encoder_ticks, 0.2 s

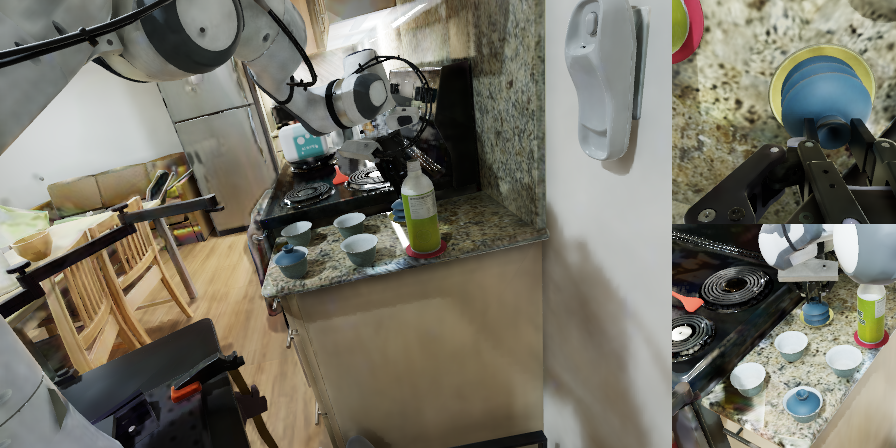R joints 20 58 6 -68 -13 133 30, 730 315 77, 15 0 -99, 1 100 0, 29. Camera 229 -386 393, 36 85 -38, 85 -47 -23
2277,2703,2117,1278,1900,3557,2393,29

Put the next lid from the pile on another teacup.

2277,2703,2117,1278,1900,3557,2393,0
